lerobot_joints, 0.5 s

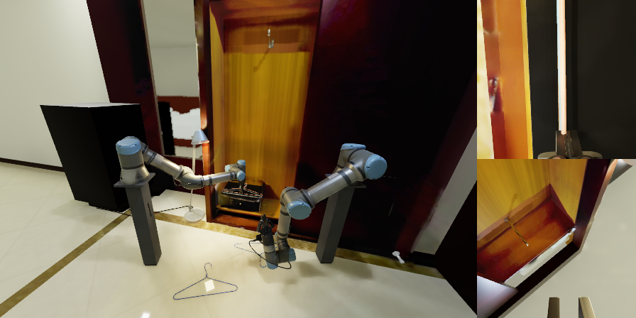R joints -180 37 52 -168 115 -64, -19 -146 413, 43 20 88, -41 91 0, 17. L joints 27 41 -39 -91 -93 223, 478 -26 283, -3 0 -100, 96 -28 -2, 3. Camera -946 57 1168, 93 -3 -35, -3 -100 2
{"right_j1.pos": -179.9, "right_j2.pos": 36.6, "right_j3.pos": 52.4, "right_j4.pos": -168.0, "right_j5.pos": 115.0, "right_j6.pos": -63.8, "right_grip.pos": 19, "left_j1.pos": 27.2, "left_j2.pos": 41.1, "left_j3.pos": -39.5, "left_j4.pos": -91.3, "left_j5.pos": -92.8, "left_j6.pos": 223.0, "left_grip.pos": 4}

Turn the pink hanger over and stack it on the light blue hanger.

{"right_j1.pos": -179.9, "right_j2.pos": 36.6, "right_j3.pos": 52.4, "right_j4.pos": -168.0, "right_j5.pos": 115.0, "right_j6.pos": -63.8, "right_grip.pos": 20, "left_j1.pos": 27.2, "left_j2.pos": 41.3, "left_j3.pos": -39.6, "left_j4.pos": -91.1, "left_j5.pos": -92.8, "left_j6.pos": 223.0, "left_grip.pos": 20}
